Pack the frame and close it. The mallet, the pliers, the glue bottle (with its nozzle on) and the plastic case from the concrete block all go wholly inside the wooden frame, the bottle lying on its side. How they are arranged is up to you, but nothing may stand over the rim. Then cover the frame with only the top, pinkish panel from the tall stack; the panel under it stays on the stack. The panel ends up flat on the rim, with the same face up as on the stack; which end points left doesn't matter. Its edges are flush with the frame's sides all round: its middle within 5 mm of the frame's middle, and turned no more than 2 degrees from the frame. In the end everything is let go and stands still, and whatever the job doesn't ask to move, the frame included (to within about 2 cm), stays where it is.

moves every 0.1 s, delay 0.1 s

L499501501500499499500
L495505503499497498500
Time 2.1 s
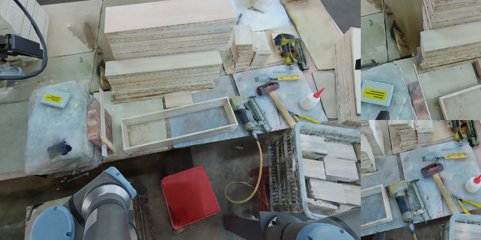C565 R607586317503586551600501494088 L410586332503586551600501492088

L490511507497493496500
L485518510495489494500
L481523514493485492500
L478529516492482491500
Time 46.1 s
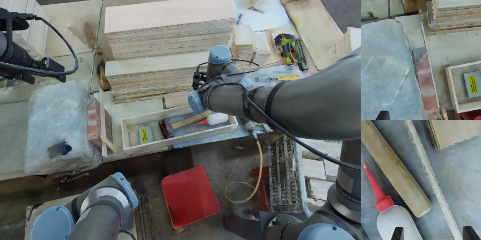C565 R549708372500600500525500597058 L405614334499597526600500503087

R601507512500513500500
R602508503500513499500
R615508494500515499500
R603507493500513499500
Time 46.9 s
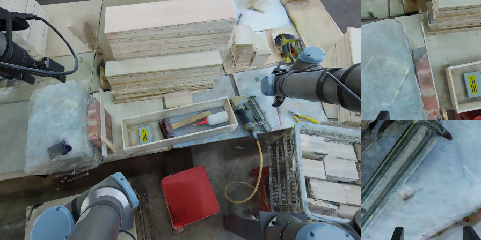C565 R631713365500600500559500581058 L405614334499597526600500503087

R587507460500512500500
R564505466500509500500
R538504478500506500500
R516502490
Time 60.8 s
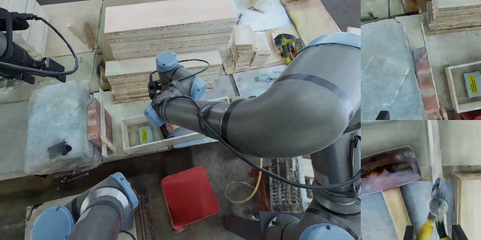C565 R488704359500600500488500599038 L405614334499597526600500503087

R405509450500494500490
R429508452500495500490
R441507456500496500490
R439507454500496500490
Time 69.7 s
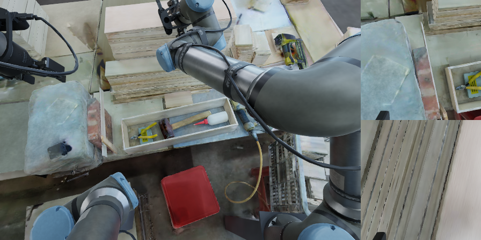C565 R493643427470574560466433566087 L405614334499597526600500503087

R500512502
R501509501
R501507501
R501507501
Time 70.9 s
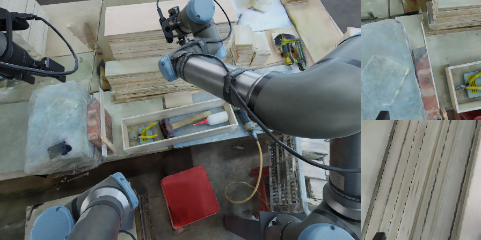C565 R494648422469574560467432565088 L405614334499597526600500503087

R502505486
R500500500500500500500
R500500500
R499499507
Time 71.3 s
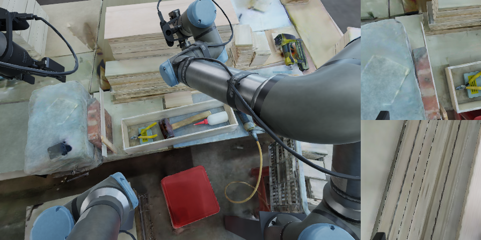C565 R494648420469573561467432565088 L405614334499597526600500503087

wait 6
R500498499
R500496497
R499493497506498505500
R497492497513495509500
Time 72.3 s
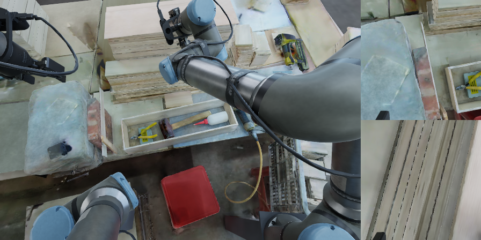C565 R494647420469573561467432565088 L405614334499597526600500503087

R496492498518493513500
R497493498518493512500
R498494498517493513500
R497494498517493512500
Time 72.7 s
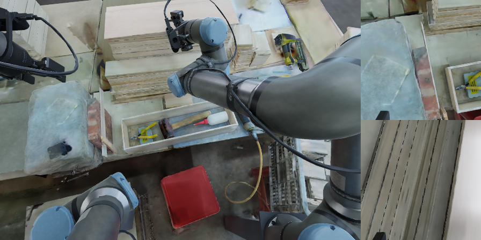C565 R492643419453551572475414544088 L405614334499597526600500503087

R497494498517493513460
R497494498517494512460
R498494497517493513460
R498494498517493512468
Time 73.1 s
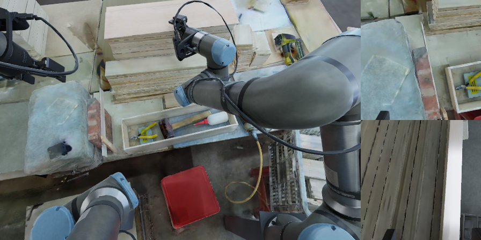C565 R491641419441529576485404525064 L405614334499597526600500503087

R497493498518493513484
R497493498518494512493
R498496498511496508500
R500499499504498503500
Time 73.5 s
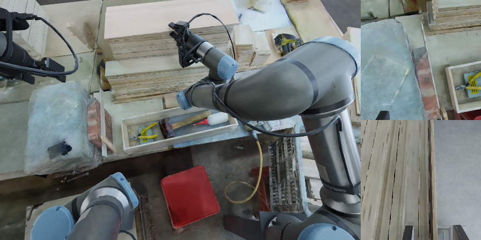C565 R490639418433502574499400502040 L405614334499597526600500503087

hold
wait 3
R500498500
R500496500
R500496500500500500460
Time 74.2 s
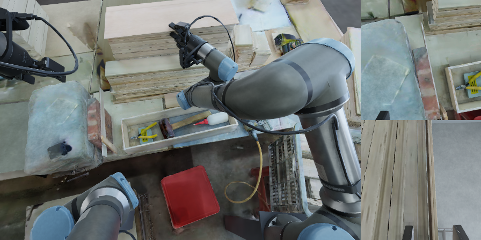C565 R490639418432500573500400500040 L405614334499597526600500503087

R500497499500500500460
R500499499500500500460
R500499500500500500475
R500499500500500500491
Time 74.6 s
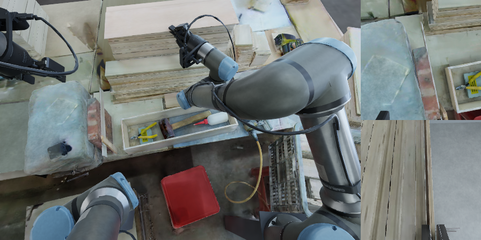C565 R491638418432501573500400501007 L405614334499597526600500503087

hold
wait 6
R500493499
R500488497
R500487496
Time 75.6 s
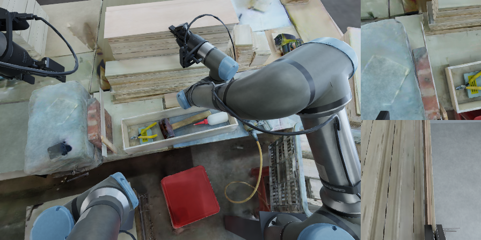C565 R491636418432501573500400501004 L405614334499597526600500503087

R500488495
R500487495
R500487495
R500493497
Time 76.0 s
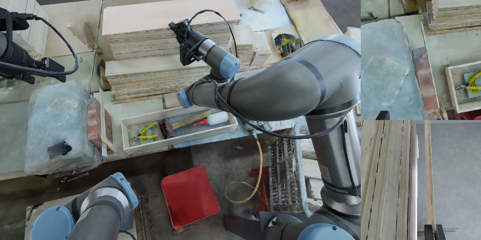C565 R491632416432501573500400501004 L405614334499597526600500503087

R500498499
hold
hold
R499500493
R497501476
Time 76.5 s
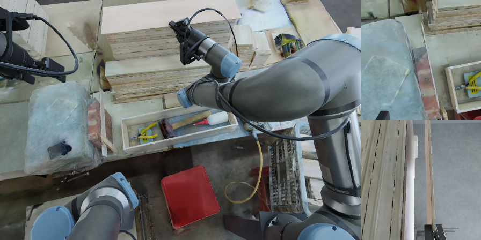C565 R491631415432501573500400501004 L405614334499597526600500503087

R497502453
R500502432
R506500420
R512498416
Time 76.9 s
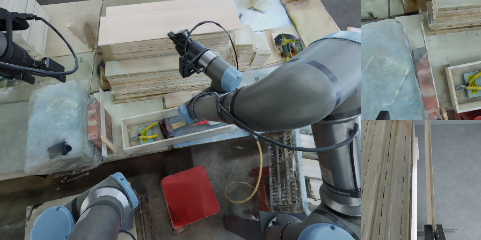C565 R490632398432501573500400501004 L405614334499597526600500503087

R516497422
R517497436
R513497458
R507498481
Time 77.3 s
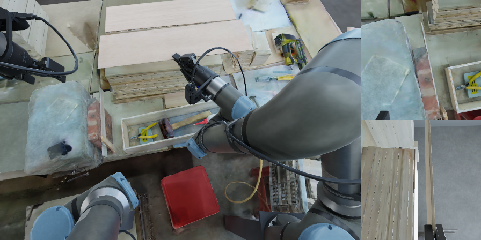C565 R496631369432501573500400501004 L405614334499597526600500503087

R502499495
hold
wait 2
R498505499
R493518495
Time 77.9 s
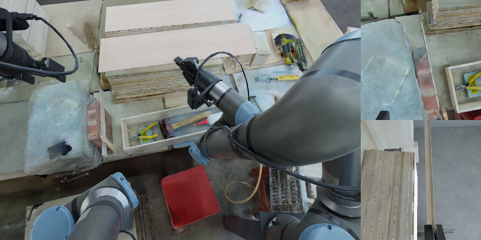C565 R496631368432501573500400501004 L405614334499597526600500503087

R485537488
R480556479500498500496
R478572470
R481583462500497500496
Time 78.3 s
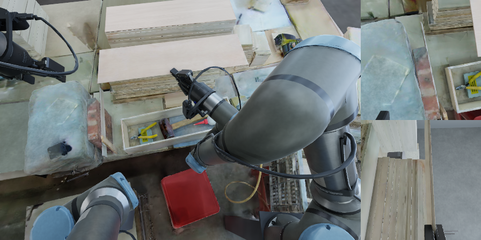C565 R491644363431500573500400500004 L405614334499597526600500503087

R486587454
R495588449500497500496
R504585445500497500496
R513579445500497499496
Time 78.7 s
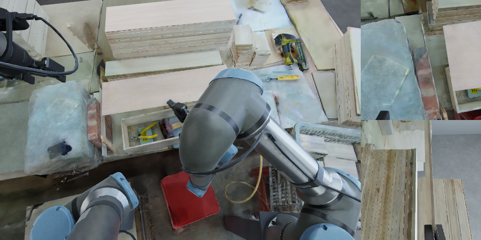C565 R487679344428499570501400500004 L405614334499597526600500503087

R520570447500497499496
R525559453
R527546461500498500496
R523533471
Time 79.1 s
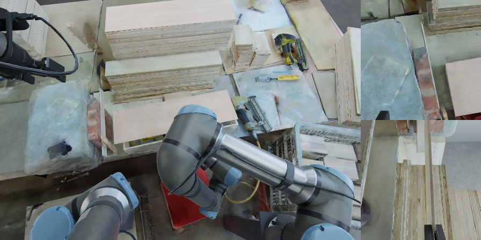C565 R495701326426500568500400500004 L405614334499597526600500503087

R516520482
R507509492
R502503498
hold
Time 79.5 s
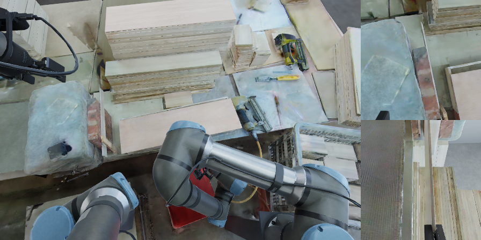C565 R499706322426499567500400500004 L405614334499597526600500503087

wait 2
R501507500500499500496
R501513500
R502517500
R501511500
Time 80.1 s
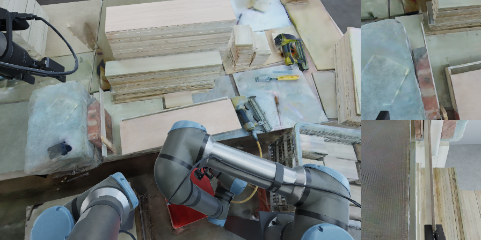C565 R499709322426499567500400500004 L405614334499597526600500503087

R501507500
R500504500
R500506500
R500506500
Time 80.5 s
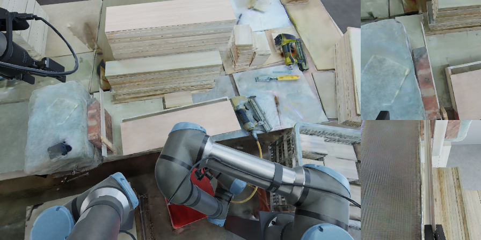C565 R499711322426499567501400500004 L405614334499597526600500503087

R501505500500499499522
R501503500500499499522
R500501500500500500522
R500500500500500500511
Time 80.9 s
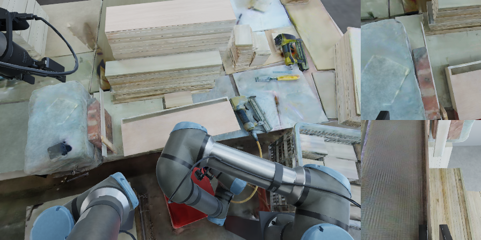C565 R499713322425500566500400500020 L405614334499597526600500503087

hold
hold
hold
hold
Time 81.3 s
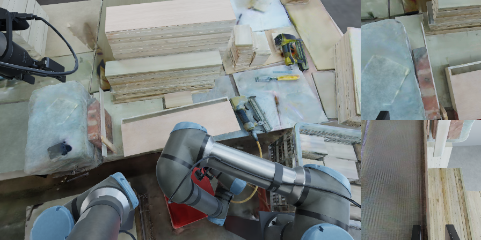C565 R499713322425500566500400500026 L405614334499597526600500503087

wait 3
R499501494
R499501488
R500502483
R501502484
R501503484
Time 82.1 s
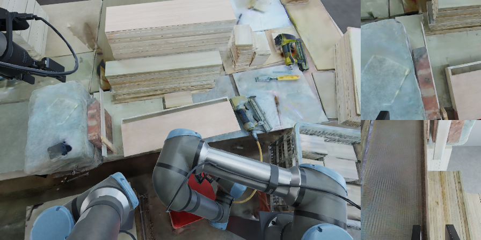C565 R499713317425500566500400499026 L405614334499597526600500503087

R500503486
R500502491
R500501497
R501501500499500500474
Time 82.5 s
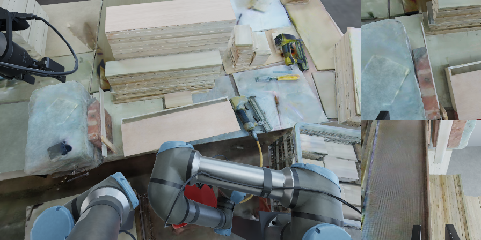C565 R499713313425500566500400500026 L405614334499597526600500503087

R501501500499500500474
R501501500500500500475
R500500500500500500489
hold
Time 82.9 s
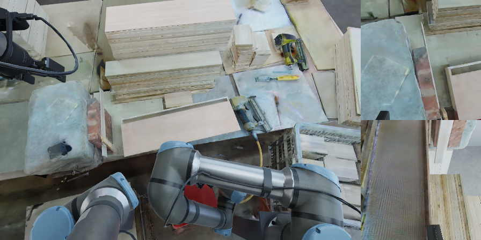C565 R499713313425500566500400500000 L405614334499597526600500503087

hold
hold
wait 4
R499500506
R498500512
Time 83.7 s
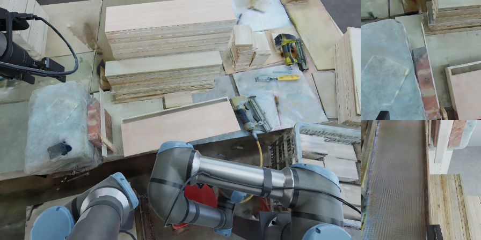C565 R499714313425500566500400500000 L405614334499597526600500503087

R497500516
R496500516
R496500516
R497499512
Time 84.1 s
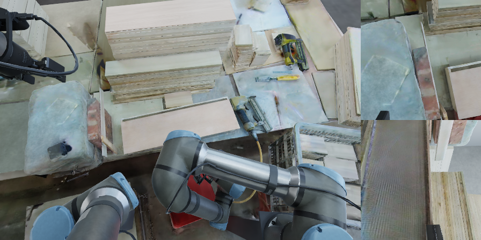C565 R498714319425500566500400500000 L405614334499597526600500503087

R498499508
R498500506
R498500507
R498500506
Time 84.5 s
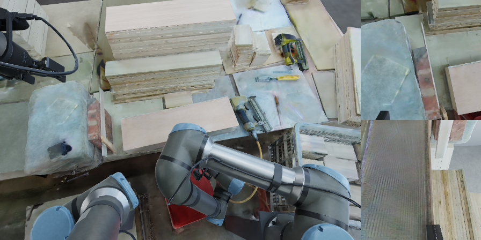C565 R497714322425500566500400500000 L405614334499597526600500503087

R499500504
hold
R501500495
R502500489
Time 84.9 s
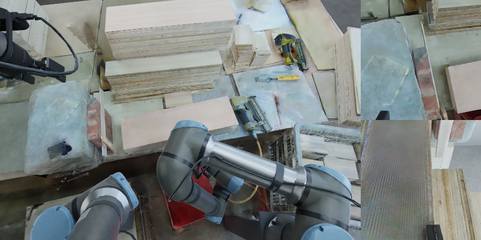C565 R497714323425500566500400500000 L405614334499597526600500503087

R503500490
R503497491500500500540
R503493491500500500540
R503493489500500500540
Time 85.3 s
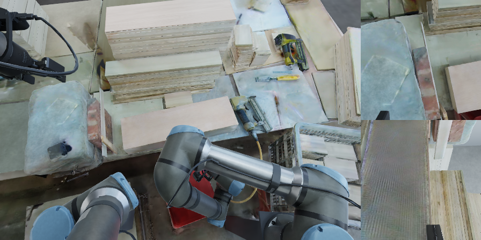C565 R498712319425500566500400500013 L405614334499597526600500503087

R502490492500500500540
R501488495500500500540
R501486496500500500540
R500486498500501500537
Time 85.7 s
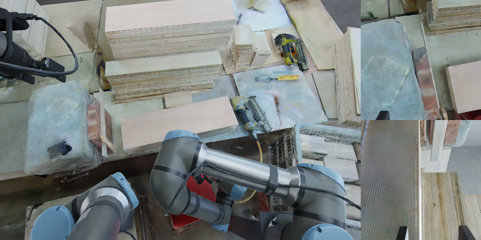C565 R498709317425500566500400500057 L405614334499597526600500503087

R500485499500501500525
R500485499500500500512
R500491499
R500496499
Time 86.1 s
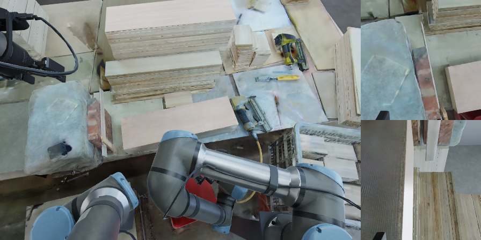C565 R498704316425500566500400500088 L405614334499597526600500503087

hold
hold
hold
hold
